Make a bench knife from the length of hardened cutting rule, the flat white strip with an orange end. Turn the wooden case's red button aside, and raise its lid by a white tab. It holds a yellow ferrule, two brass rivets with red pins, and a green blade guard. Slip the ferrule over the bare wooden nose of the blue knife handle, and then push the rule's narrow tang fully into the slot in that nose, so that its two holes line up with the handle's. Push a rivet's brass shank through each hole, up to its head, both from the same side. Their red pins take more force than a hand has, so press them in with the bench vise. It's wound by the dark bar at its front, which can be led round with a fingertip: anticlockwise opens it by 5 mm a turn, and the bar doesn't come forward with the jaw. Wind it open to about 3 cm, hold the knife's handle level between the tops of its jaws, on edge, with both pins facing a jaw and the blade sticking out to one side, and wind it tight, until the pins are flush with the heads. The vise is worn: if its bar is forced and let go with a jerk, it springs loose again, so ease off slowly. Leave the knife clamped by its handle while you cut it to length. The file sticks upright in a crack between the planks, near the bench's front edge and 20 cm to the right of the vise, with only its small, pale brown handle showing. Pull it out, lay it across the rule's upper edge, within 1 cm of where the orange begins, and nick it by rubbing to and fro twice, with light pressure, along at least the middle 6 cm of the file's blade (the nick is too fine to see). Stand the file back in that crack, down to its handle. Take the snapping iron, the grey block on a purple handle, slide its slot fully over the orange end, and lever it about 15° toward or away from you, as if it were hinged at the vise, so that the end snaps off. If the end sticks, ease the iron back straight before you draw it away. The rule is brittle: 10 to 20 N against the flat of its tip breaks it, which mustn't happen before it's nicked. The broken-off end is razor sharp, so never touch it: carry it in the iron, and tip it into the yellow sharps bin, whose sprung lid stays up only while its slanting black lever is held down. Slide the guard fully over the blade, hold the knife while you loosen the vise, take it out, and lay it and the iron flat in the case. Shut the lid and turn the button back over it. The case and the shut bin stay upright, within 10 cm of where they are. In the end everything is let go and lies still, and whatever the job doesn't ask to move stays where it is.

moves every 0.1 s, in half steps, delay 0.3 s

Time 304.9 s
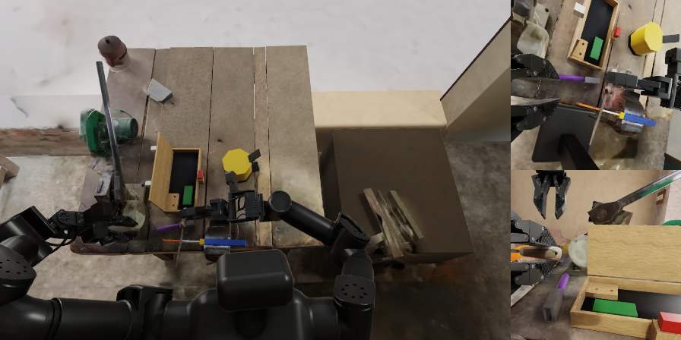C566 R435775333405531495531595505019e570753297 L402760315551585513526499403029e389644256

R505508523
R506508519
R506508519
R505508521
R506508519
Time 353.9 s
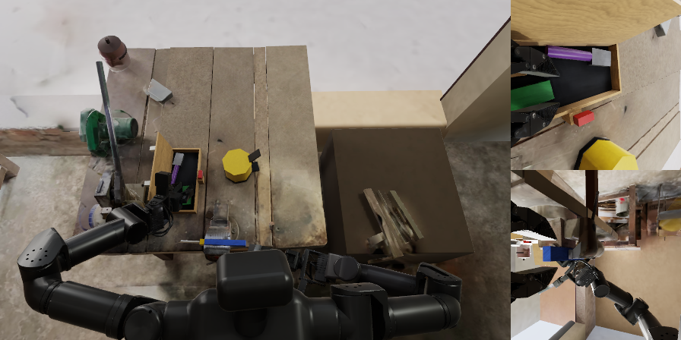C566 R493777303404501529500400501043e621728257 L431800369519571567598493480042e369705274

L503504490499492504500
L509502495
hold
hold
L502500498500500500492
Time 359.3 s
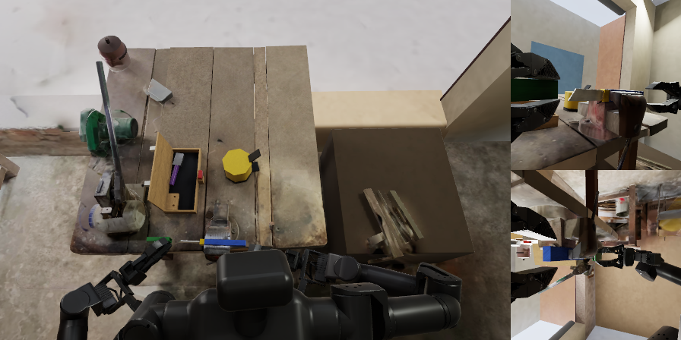C566 R493777303404501529500400501043e621728257 L425775310571500571506600494032e390734202

L508506497505502505490
L504502499
hold
hold
hold
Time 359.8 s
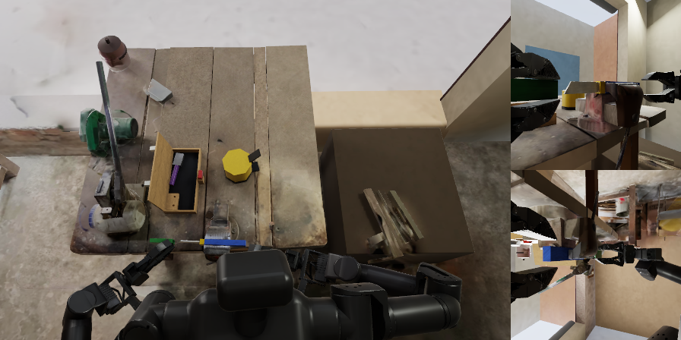C566 R493777303404501529500400501043e621728257 L427778309572501569501600498032e391736202

L508498501
L514498502500502500490
L516498500
L514496502502504498490
L514496500
L514500500
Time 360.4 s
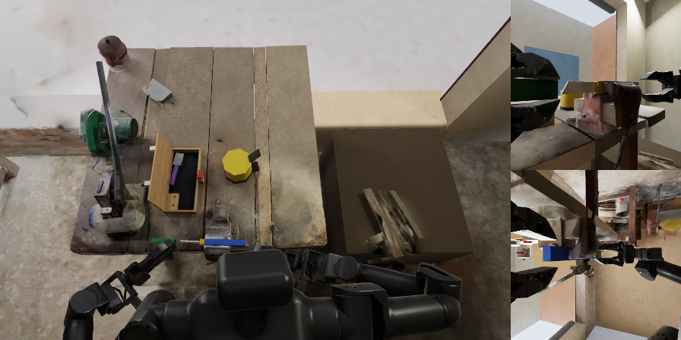C566 R493777303404501529500400501043e621728257 L428778309573501569501600499032e392736202

L516500500
L514500500
L514498500
L514500500
L514500498
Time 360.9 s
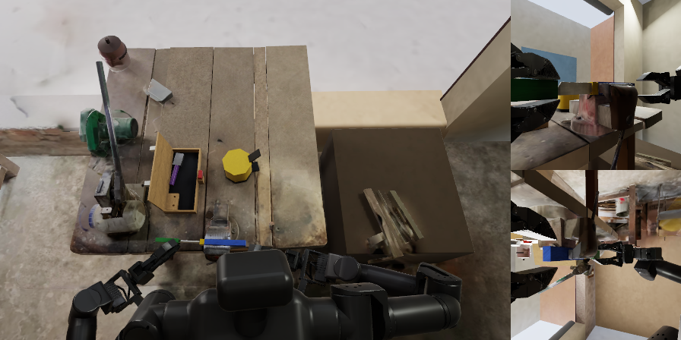C566 R493777303404501529500400501043e621728257 L432778309574499568501600500032e392737202

L514498498
L516498498
L516500498
L516500498
L514500498
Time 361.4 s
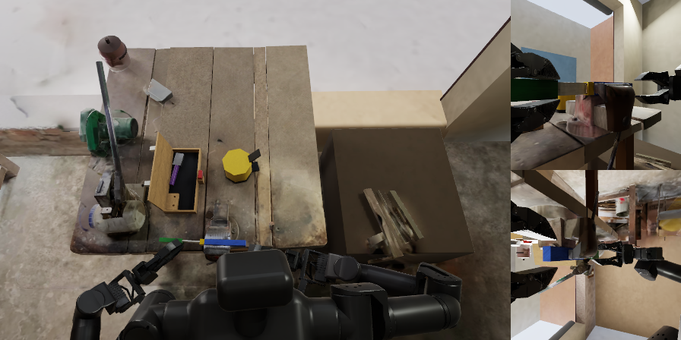C566 R493777303404501529500400501043e621728257 L435777309574499568501600500032e394738201

L514500500
L516500500
L516500498
L514500500
L514500500
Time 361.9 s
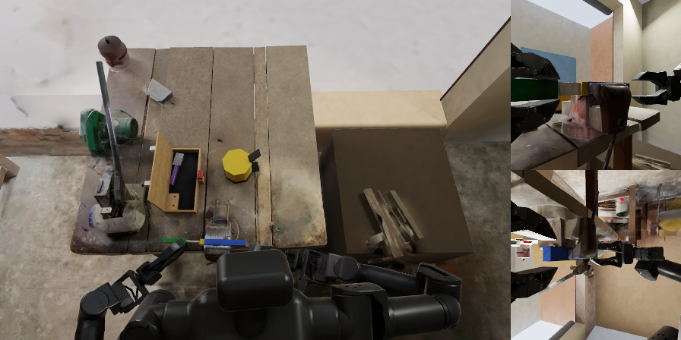C566 R493777303404501529500400501043e621728257 L439777308574499568501600500032e395738200

L514500500
L514500500
L512500500
L514500500
L516500500
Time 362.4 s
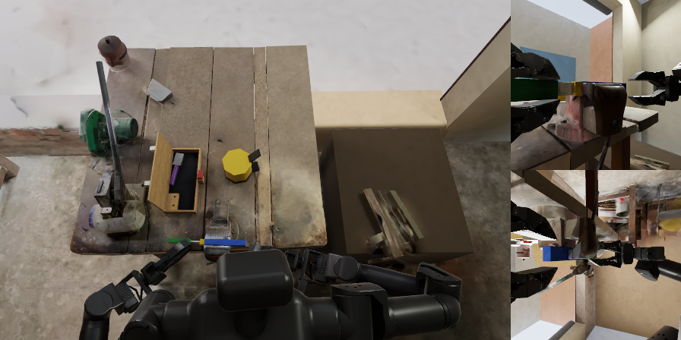C566 R493777303404501529500400501043e621728257 L442777308574499568502600500032e397739199

L516500498
L512500500
L512500500
L514500500
L514500500
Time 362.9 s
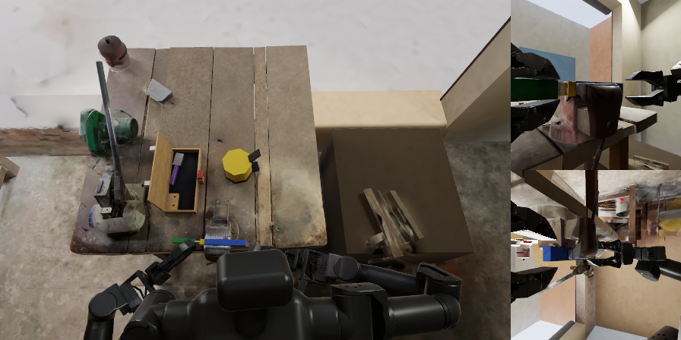C566 R493777303404501529500400501043e621728257 L446777308574499568502600500032e399740198

L512500500
L512500500
L508500499
L500500500
hold
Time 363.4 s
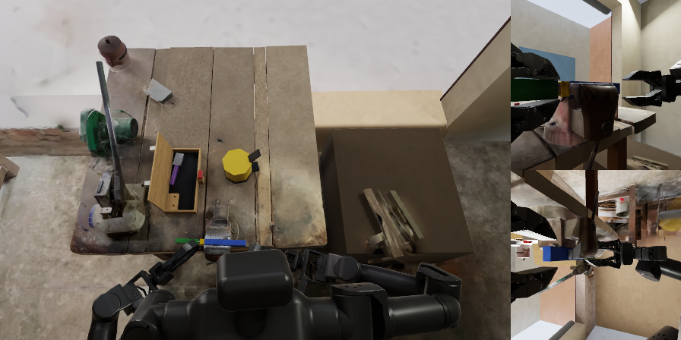C566 R493777303404501529500400501043e621728257 L449777308574499568502600500032e400740197

hold
hold
hold
R485500506 L500500500500500500514
R470500512 L500500500500500500514
R461498517 L500500500500500500511
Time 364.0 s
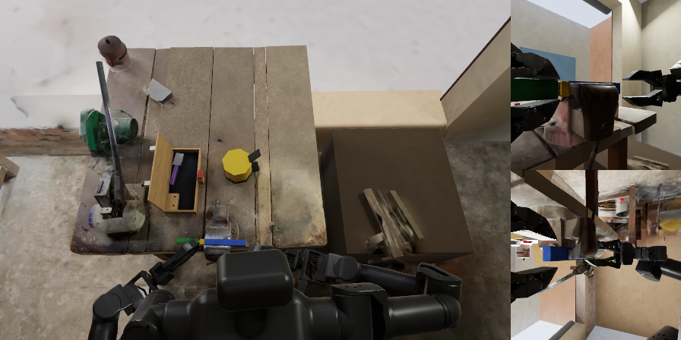C566 R493777303404501529500400501043e621729257 L449777308573499568501600500032e400740197

R463498519
R465498518 L492506473495498493500
R468500516 L483510443489496488500
R476500511 L483518449489496492500
R491500507 L485522474482496485460
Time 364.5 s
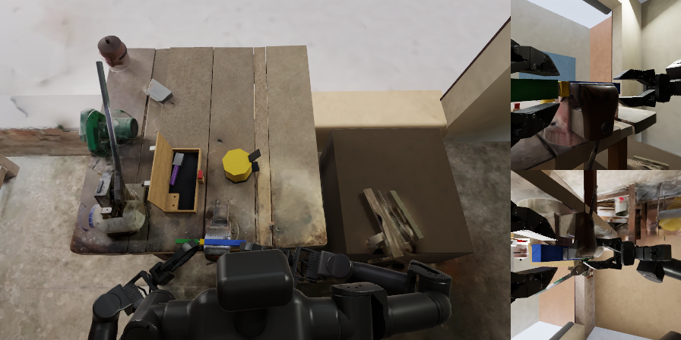C566 R485777305404501529500400502043e618735260 L449777307573498568503600500044e400740196

R499500504 L485526492475494474460
R501502504 L485532494473494472467
R501502504 L486532496473494472486
R501500504500500500460 L488532496473494472500
R501500504500500500460 L489532494473494472500
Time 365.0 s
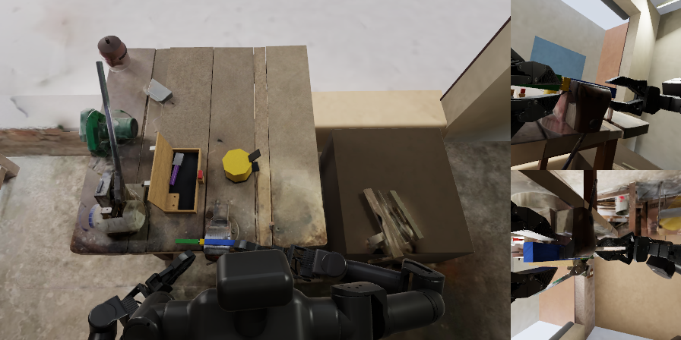C566 R481777306404500529500400501043e616738261 L445781300570497572519597486008e400736194

R502500502500500500467 L491532495473494472500
R500498502500500500473 L493532493473494472500
R500498502500500500473 L495528491473492472500
R502498502500500500473 L497528492473492472500
L499528490474494470500
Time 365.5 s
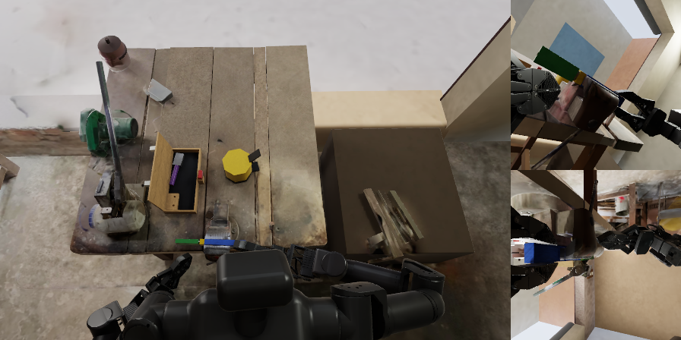C566 R481777306404501529500400502028e616738261 L442788300564496577545583467000e396737198

L502528488474494470500
L504526488473494472500
L506526489473492472500
L508526487476492470500
L510526485476492470500
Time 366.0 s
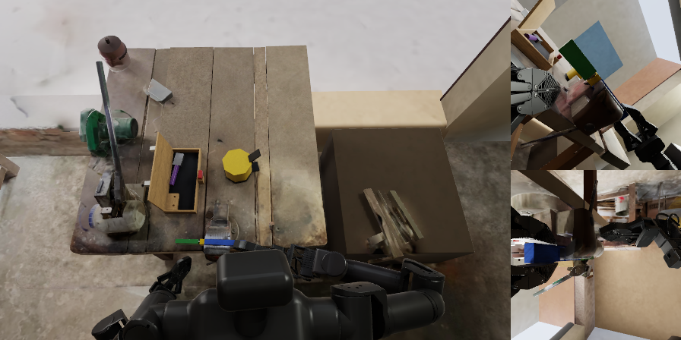C566 R481777306404501529500400502028e616738261 L440794298557498582568558455000e393737201

L510524487476492470500
L512522487476492470500
L512522485476492470500
L512520485476492470500
L512520485476492470500
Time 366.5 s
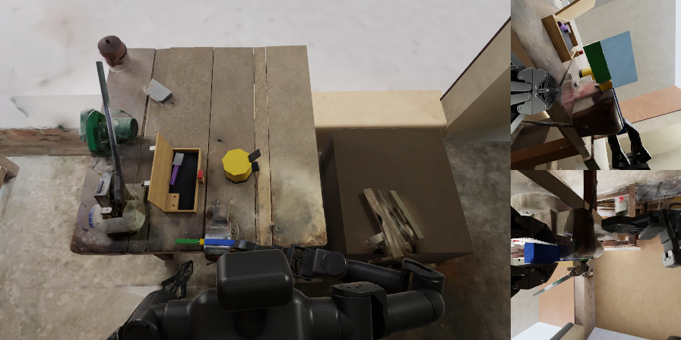C566 R481777306404501528500400502028e616738261 L442799296549502587584526453000e392738202

L514518486476492470500
L520518501479494473500
L522516513483496477500
L516508512490498486500
L513502512
